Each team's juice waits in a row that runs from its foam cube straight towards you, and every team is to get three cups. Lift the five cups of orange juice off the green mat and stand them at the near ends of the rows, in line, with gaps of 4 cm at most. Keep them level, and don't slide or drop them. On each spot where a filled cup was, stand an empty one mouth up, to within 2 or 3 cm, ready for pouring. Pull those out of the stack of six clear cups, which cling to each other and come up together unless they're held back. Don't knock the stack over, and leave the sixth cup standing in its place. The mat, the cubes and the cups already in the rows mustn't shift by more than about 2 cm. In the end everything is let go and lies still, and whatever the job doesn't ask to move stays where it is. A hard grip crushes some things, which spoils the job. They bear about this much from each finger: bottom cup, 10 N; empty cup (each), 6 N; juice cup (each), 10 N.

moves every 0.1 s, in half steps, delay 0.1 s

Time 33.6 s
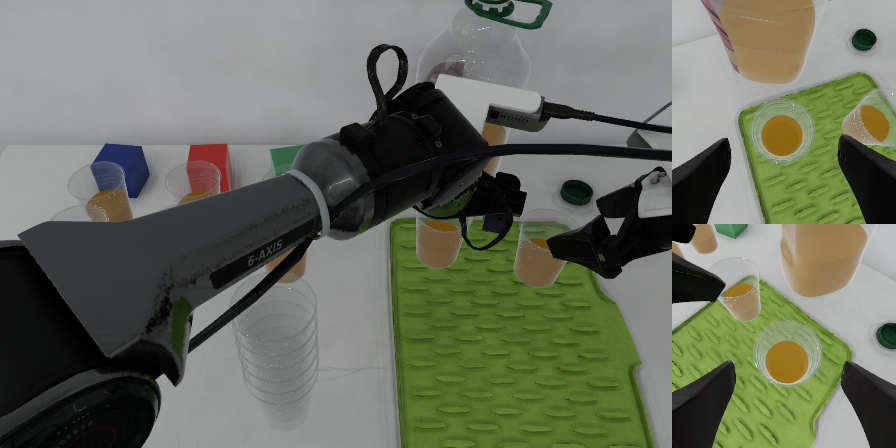C546 R561602352455570555576499565082 L527600357523577559594498466082

L495522496495500503500
L495518496
L494512498
L496506499
L496504499
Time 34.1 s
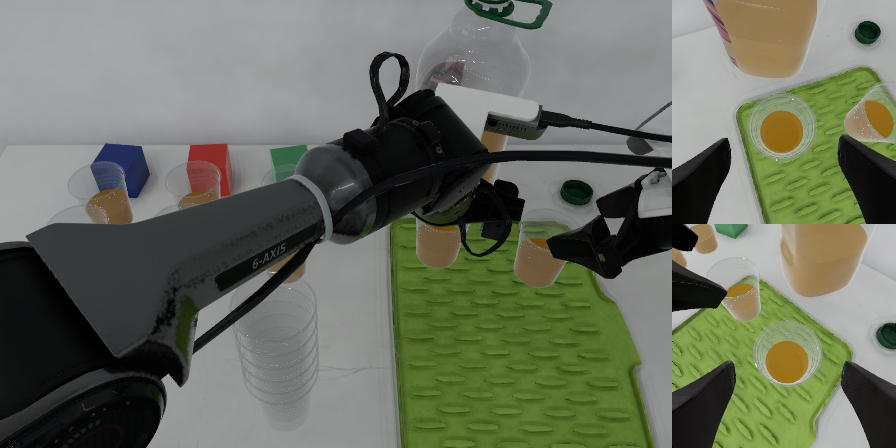C546 R561602352455570555576499565082 L527603356522579558594499466082

L496502502
hold
hold
hold
L502512507500498500495
